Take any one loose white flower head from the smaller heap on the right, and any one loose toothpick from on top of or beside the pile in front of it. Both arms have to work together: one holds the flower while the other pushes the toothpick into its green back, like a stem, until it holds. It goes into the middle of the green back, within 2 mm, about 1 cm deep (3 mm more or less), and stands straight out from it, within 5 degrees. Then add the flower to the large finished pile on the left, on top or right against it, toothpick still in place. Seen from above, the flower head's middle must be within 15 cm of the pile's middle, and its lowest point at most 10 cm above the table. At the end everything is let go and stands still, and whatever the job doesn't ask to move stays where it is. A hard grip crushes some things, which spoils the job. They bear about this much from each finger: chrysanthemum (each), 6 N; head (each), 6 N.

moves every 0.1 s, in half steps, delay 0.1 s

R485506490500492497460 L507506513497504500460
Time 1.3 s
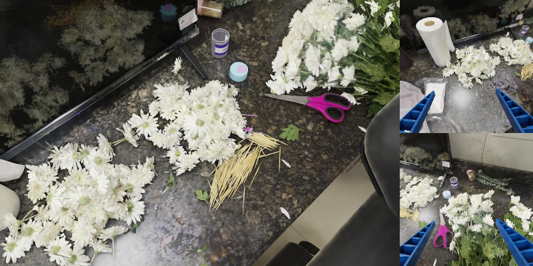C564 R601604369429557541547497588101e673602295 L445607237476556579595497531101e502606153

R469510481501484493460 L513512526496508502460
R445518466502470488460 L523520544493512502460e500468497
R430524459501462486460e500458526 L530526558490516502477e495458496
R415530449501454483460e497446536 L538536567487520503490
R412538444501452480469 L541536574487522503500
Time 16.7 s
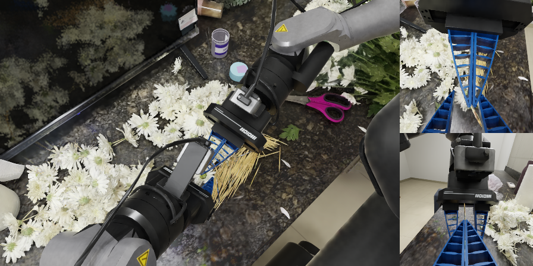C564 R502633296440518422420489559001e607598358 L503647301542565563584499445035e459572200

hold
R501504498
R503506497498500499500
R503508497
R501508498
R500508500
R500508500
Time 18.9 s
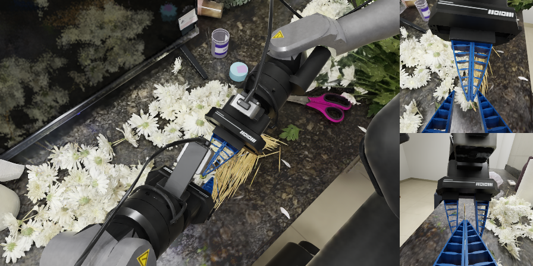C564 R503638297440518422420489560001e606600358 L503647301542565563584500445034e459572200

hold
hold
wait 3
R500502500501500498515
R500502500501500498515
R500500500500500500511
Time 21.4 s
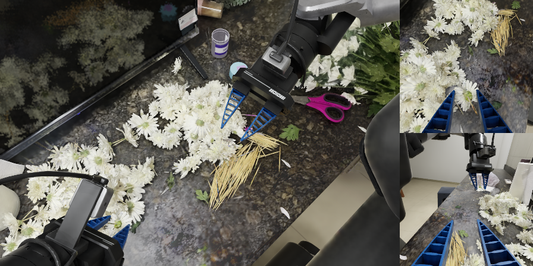C564 R516631314440518422420490559039e618593357 L464642276527579554592495461034e468573181

L399536504489490501500
L420534510492494501500
L431530506492494501500
L452522505494496501500
L466518504
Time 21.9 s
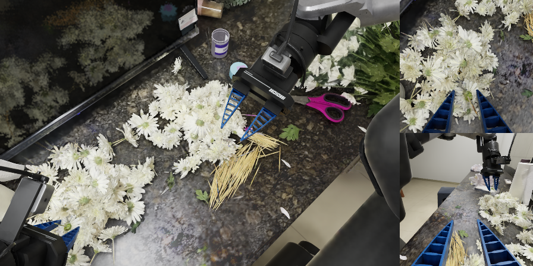C564 R516631314440518422420490559039e618593357 L442648277522584550594494468034e462573191

L484510500
L496506499
hold
hold
L502506501
L502508501
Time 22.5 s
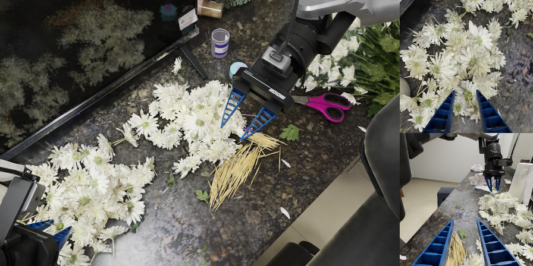C564 R516631314440518422420490559039e618593357 L438650277522584550595494468034e461573194

L500510503
L500510503
L500510503
L499510502
L500510500
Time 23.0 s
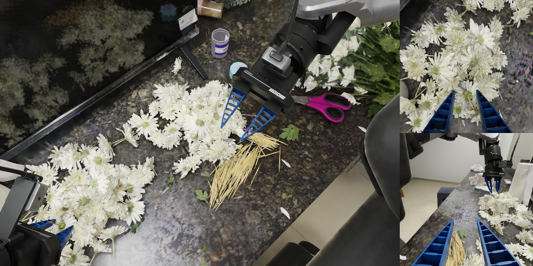C564 R516631314440518422420490559039e618593357 L438652278522584550595494468034e460573195

L500510500
L502508501
L502508501
L502508501
L502510501
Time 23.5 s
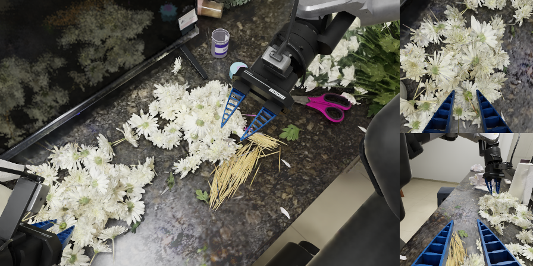C564 R516631314440518422420490559039e618593357 L438653278522584550595494468034e460574195

L502510501
L502508501
L502508501
L500508500
L501508498
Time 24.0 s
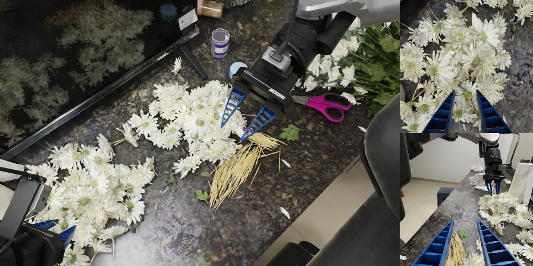C564 R516631314440518422420490559039e618593357 L438655279522584550595494468034e459574196

L501508498
L501510498
L503510500
L503510500
L500500500
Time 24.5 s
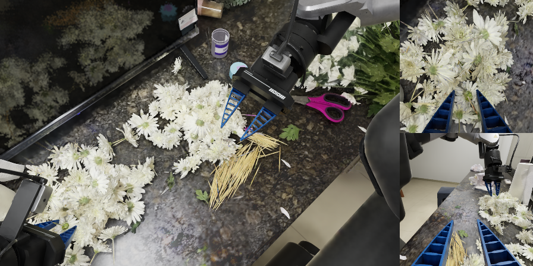C564 R516631314440518422420490559039e618593357 L438656279522584550595494468034e459574196

L500500500
hold
hold
hold
L502500501500500500512
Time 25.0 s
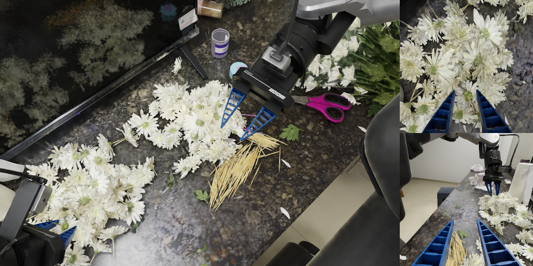C564 R516631314440518422420490559039e618593357 L438656279522584550595494468034e459574196

L502500501500500500512
L500500500502500501508
hold
L495492496
L495482493
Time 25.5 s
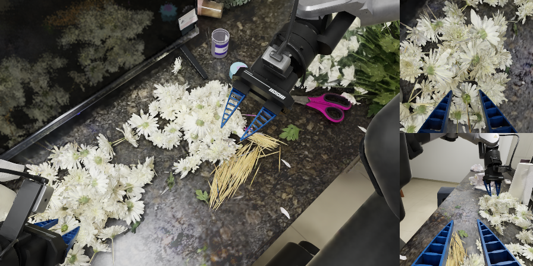C564 R516631314440518422420490559039e618593357 L438656279522584550595494468044e459574196

L492464488500500500516
L490448487500500500515
L485430480502498501509
L486418476
L486422476
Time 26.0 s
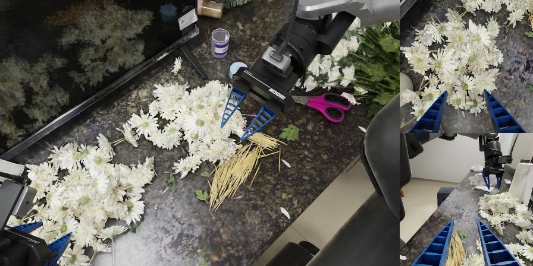C564 R516631314440518422420490559039e618593357 L437645274522584549595493468059e461573193

L488432480
L489450486
L490464490
L495482493
L497492497
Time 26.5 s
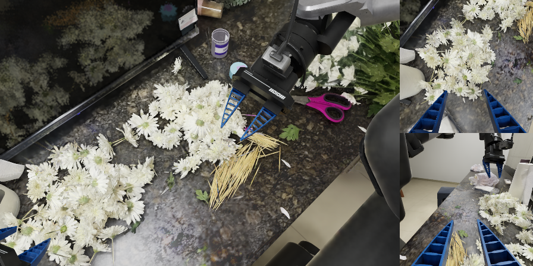C564 R516631314440518422420490559039e618593357 L434632270522584550595494468059e463571190

hold
hold
hold
hold
hold
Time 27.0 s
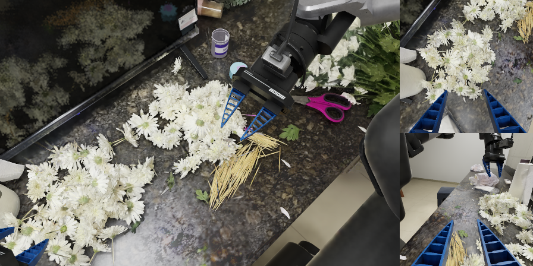C564 R516631314440518422420490559039e618593357 L434632270522584550595494469059e463571190

hold
hold
hold
hold
hold
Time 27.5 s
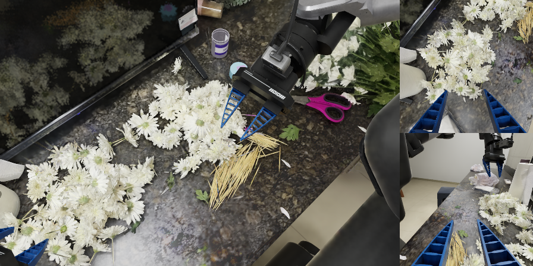C564 R516631314440518422420490559039e618593357 L434632270522584550595494469059e463571190

hold
hold
hold
hold
hold
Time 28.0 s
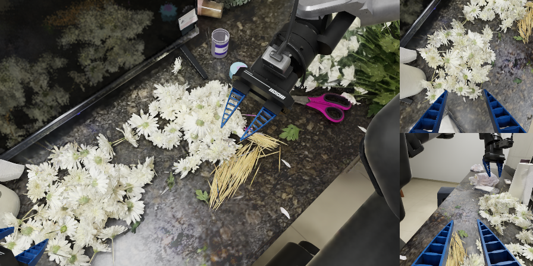C564 R516631314440518422420490559039e618593357 L434632270522584550595494469059e463571190

done
